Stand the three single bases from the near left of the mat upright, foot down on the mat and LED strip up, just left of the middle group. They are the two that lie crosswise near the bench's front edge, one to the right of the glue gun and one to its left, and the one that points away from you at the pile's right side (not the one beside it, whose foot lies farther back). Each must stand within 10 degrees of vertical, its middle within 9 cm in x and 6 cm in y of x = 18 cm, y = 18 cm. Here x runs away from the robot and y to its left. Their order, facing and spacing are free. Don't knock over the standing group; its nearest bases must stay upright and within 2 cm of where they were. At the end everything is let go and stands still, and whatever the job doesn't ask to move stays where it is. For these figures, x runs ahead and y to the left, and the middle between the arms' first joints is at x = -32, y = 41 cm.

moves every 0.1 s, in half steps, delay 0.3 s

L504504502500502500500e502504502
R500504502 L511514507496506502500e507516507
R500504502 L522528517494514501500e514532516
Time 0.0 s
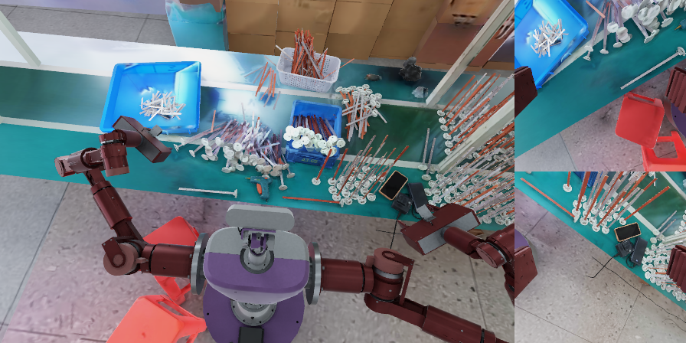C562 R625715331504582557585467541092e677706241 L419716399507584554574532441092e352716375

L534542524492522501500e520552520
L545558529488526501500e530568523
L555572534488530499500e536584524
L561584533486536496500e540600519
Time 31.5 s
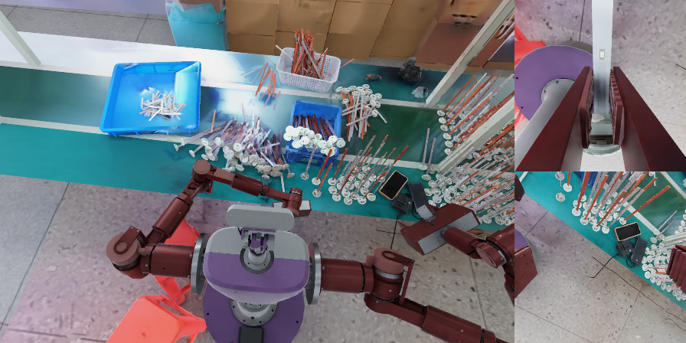C562 R625715331504582557585467541092e677706241 L542831367501600500600499507009e453744383

L505492476505500492492
L506486479507500491492e492506503
L509466487518500484492e487494507
L513448495526500479492
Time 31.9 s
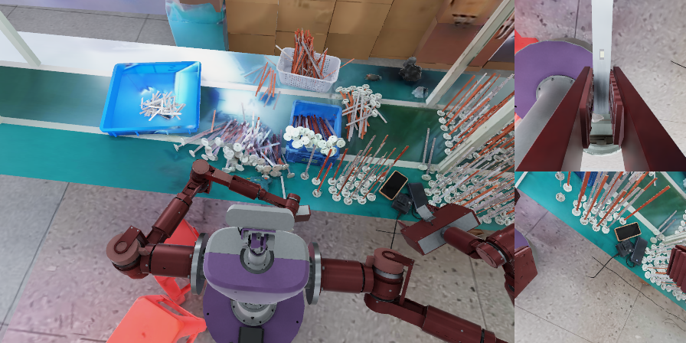C562 R625715331504582557585467541092e677706241 L542831361505600501600495507009e451745384

L513432526532502481492
L512422552534504484492
L511438547536506488492
L510458537535508494492
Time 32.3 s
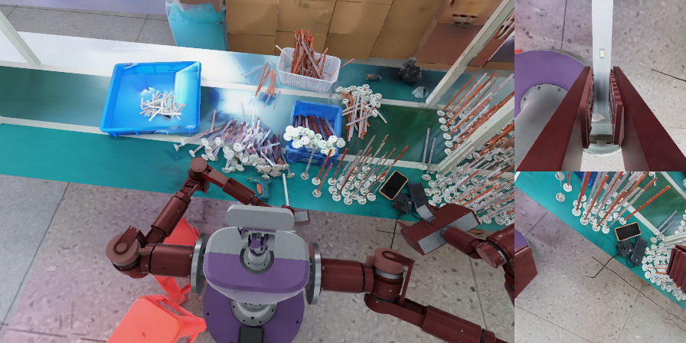C562 R625715331504582557585467541092e677706241 L544823359517597516598482506009e450742385

L511464531535510496492
L511464531537510494492e515484494
L506480519521506496492e506500497
L502496504
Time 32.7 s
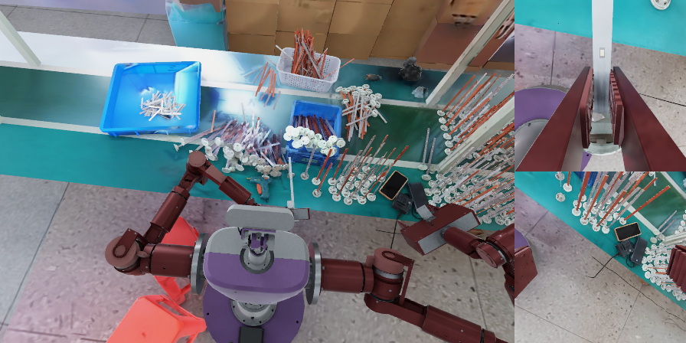C562 R625715331504582557585467541092e677706241 L547811367526589537596474497009e450733386

hold
hold
L502500504e502502498
L508504519504498498492e502508498
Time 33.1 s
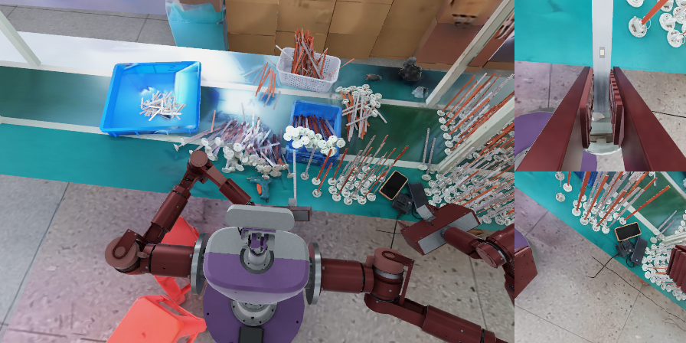C562 R625715331504582557585467541092e677706241 L548806372530581550595472488009e452731385

L516508536511498495492e502520496
L521510551517498494492e502530496
L523514565519496494492e502536496
L524516575523496492492e501544494
L523518579529498493492e499550492
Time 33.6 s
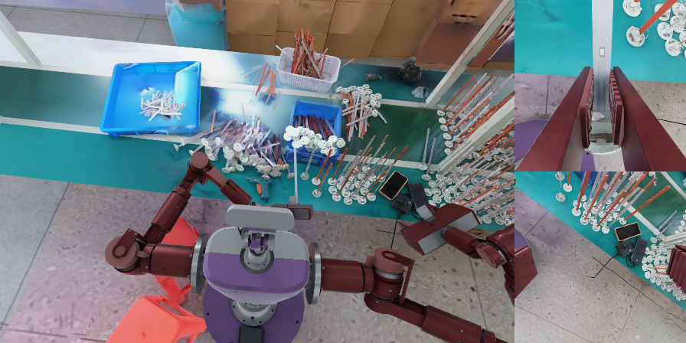C562 R625715331504582557585467541092e677706241 L551807377532578554595471487009e452734385

L521520581531498493492e499556490
L520520579535500494492e497560488
L516520570537502496492e498562484
L512520558538504498492e498562482
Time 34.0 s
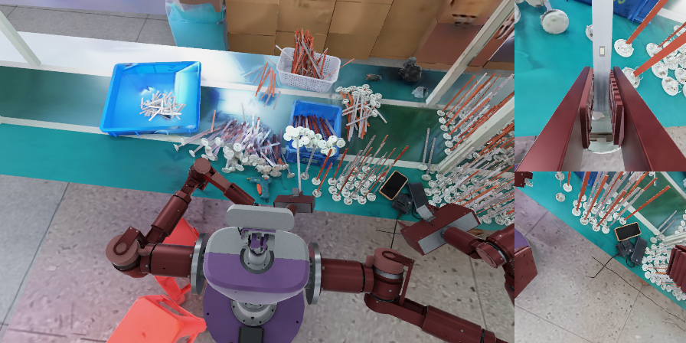C562 R625715331504582557585467541092e677706241 L556810394534564569593468483009e452743384

L511520543540508498492e496562479
L511520531538510500492e494562477
L512520515538510502492e497562473
L512520499538512502492e499558472
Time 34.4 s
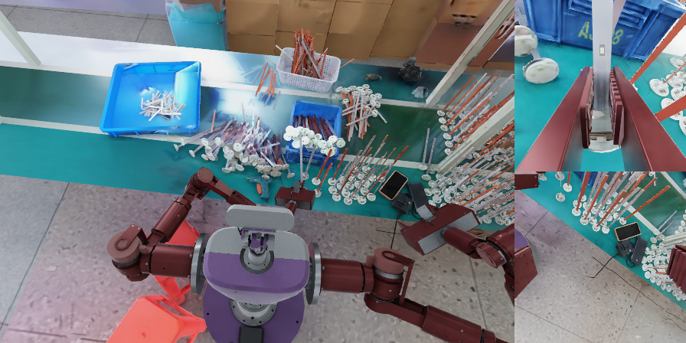C562 R625715331504582557585467541092e677706241 L560813408538540584592472472009e452756380

L514520485536516504492e495552473
L513522475532516505492e495548473
L511520469528514505492e497542473
L512518467526514503492e499536476
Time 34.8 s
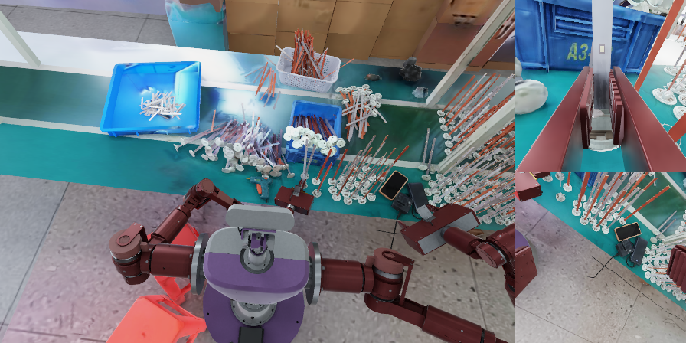C562 R625715331504582557585467541092e677706241 L563817411545515588589484457009e451769375

L509516469520512502492e498528480
L507512475514508504492e498520486
L502508484508504501492e499512492
L501504494e498504498
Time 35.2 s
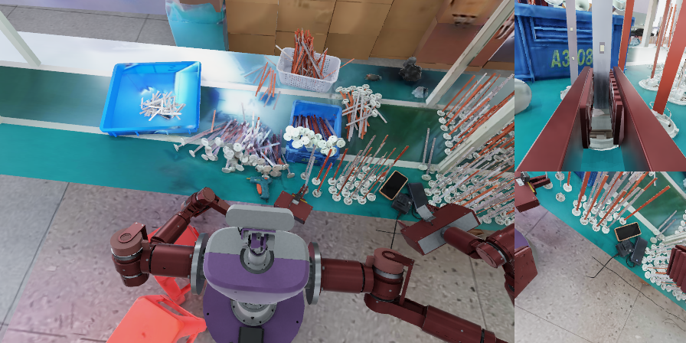C562 R625715331504582557585467541092e677706241 L565820405554499584584496446009e450777370

hold
hold
hold
hold
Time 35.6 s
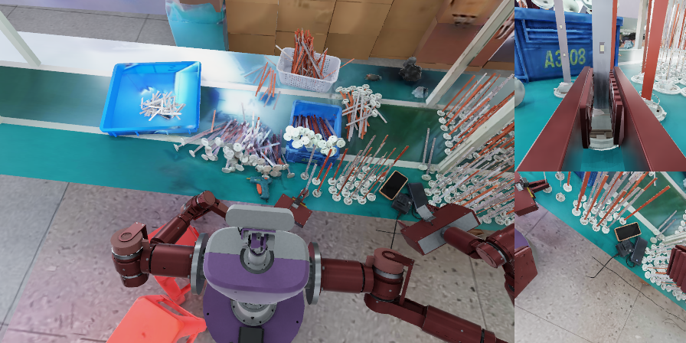C562 R625715331504582557585467541092e677706241 L566822402557494582582500443009e450780368

L500502500
L500504502
L500504500
L500504500e483520492
L500506500e481524490
L498508500
L500506498
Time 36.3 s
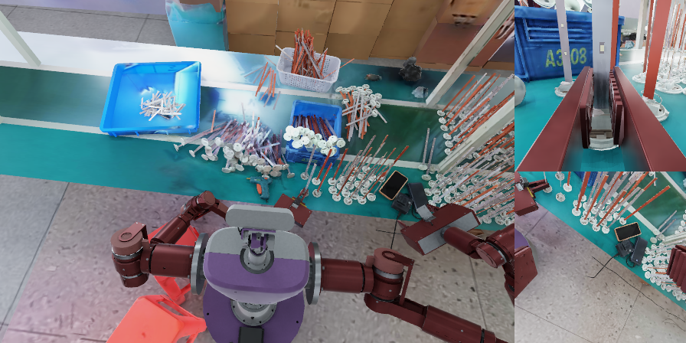C562 R625715331504582557585467541092e677706241 L566823402557494582582500443009e450780368

L500506500
L500506500e485518492
L500504500e483520490
L498506500
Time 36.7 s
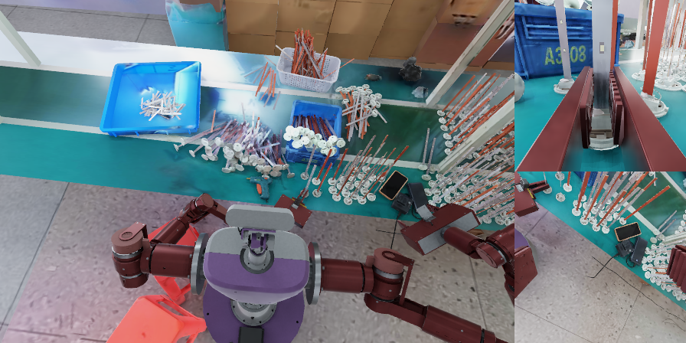C562 R625715331504582557585467541092e677706241 L566824402557494582582500443009e448784366

L498506500
L500506500
L500506500
L500504500e487516491
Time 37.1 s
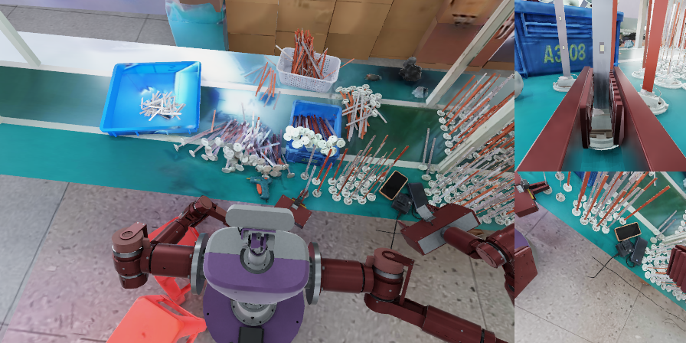C562 R625715331504582557585467541092e677706241 L566825402557494582582500443009e446786364

L500504500e485520488
L498508500
L500506498
L500506500
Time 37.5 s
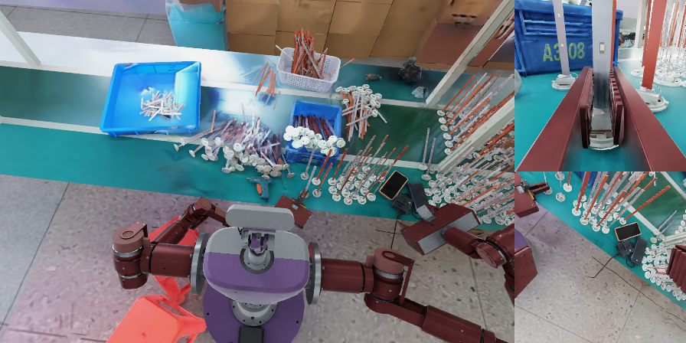C562 R625715331504582557585467541092e677706241 L566826402557494582582500443009e446788363

L500500500
L500500500
hold
hold
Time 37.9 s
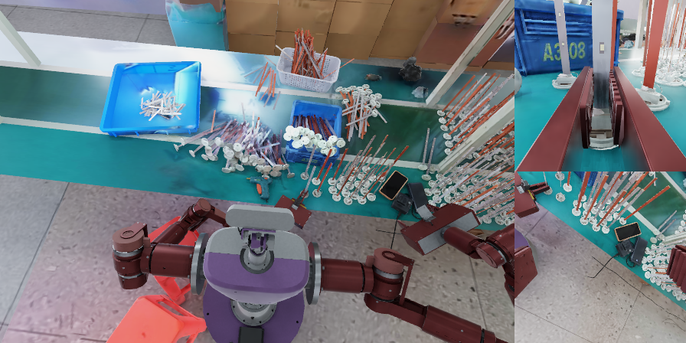C562 R625715331504582557585467541092e677706241 L566826402557493582582500443009e445789362

L500502500500500500522
L500500500500500500522
L500500500500500500508
hold
hold
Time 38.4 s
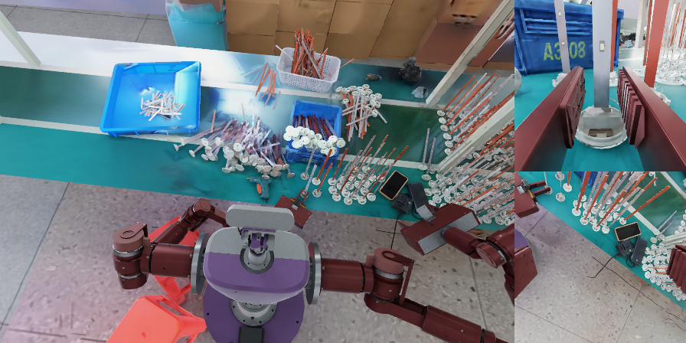C562 R625715331504582557585467541092e677706241 L566826402557493582582500443026e445789362

hold
L486474480500500500507
L474446461500500500507
L470438459
L468440458
L469440456500500500509e467504508
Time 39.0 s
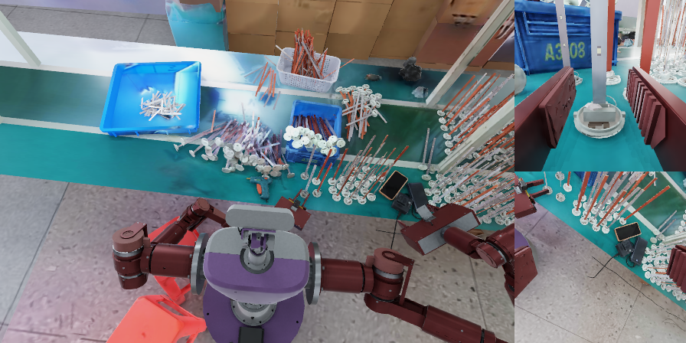C562 R625715331504582557585467541092e677706241 L564824398557494582582500443036e443789363

L468438458500500500509e469508505
L480466478
L496494496
hold
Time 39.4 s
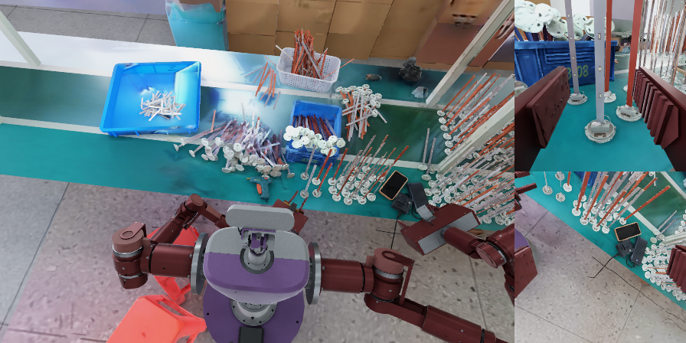C562 R625715331504582557585467541092e677706241 L557809389557494582582501443044e437788367

hold
hold
hold
hold
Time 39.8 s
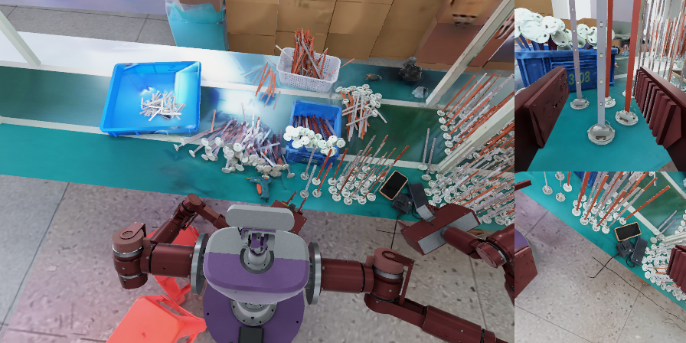C562 R625715331504582557585467541092e677706241 L556806387557493582582500443045e435789367

hold
hold
hold
hold
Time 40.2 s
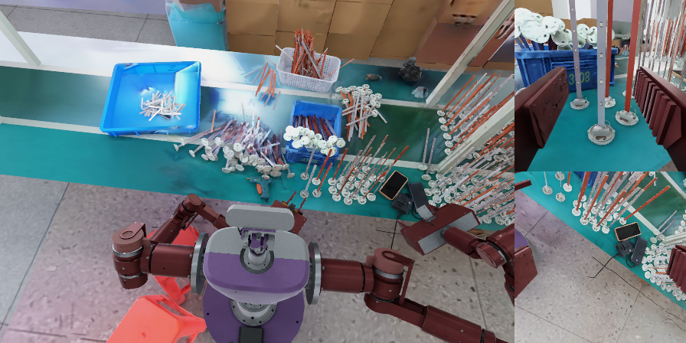C562 R625715331504582557585467541092e677706241 L556806387557493582582500443045e435789367

hold
hold
hold
hold
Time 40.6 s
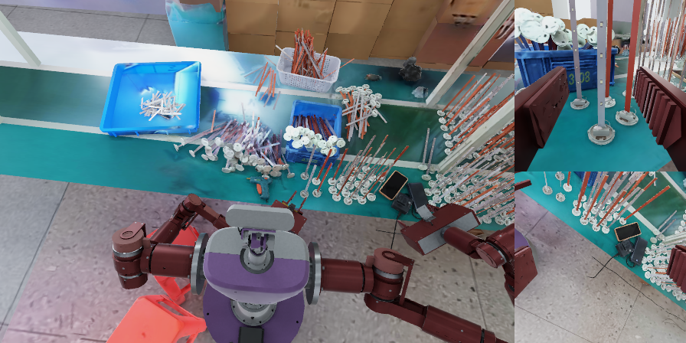C562 R625715331504582557585467541092e677706241 L556806387557493582582500443045e435789367

done
